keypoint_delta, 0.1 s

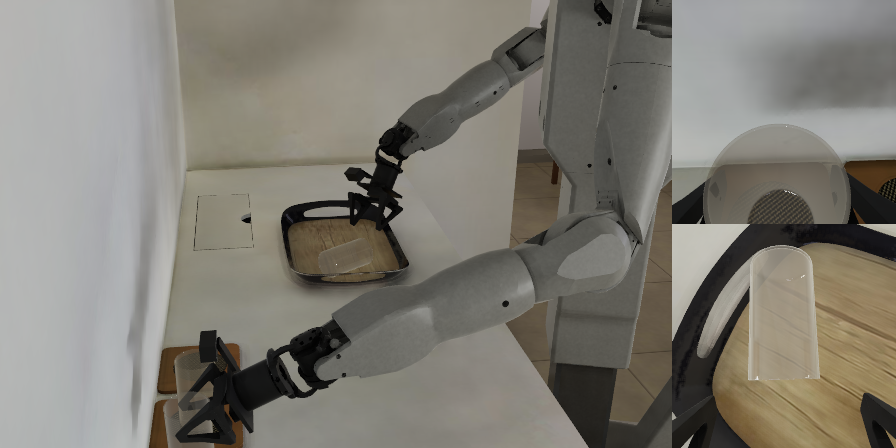R 73 711 1747, -37 79 -50, -62 19 76, 89. L -212 677 926, -89 44 -8, -10 -2 99, 65. Base. Camera 813, 0 38 93, 100 0 0

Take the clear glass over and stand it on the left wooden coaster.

R499501498503500497498501504 L500505500501501484499501514
